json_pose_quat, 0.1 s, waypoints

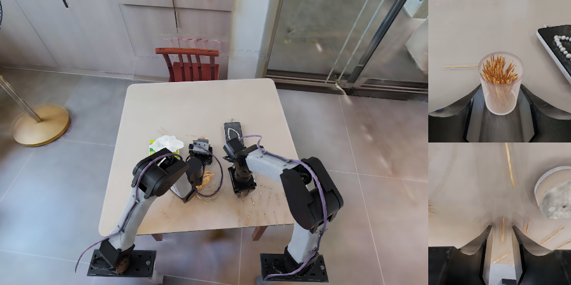R 252 -121 14, 9 2 -100, 23 -97 0, 25. L 461 34 26, 99 -13 1, -13 -99 -1, 41. Camera -101 -18 869, 57 1 -82, 2 -100 1
{"right": {"position": [0.252, -0.121, 0.014], "rotation": [0.007, -0.992, -0.116, -0.045], "gripper": 0.025}, "left": {"position": [0.461, 0.034, 0.026], "rotation": [0.042, 0.703, -0.051, 0.708], "gripper": 0.041}}

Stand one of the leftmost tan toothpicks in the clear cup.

{"right": {"position": [0.253, -0.121, 0.005], "rotation": [0.006, -0.992, -0.116, -0.041], "gripper": 0.000}, "left": {"rotation": [0.043, 0.704, -0.052, 0.707], "gripper": 0.033}}
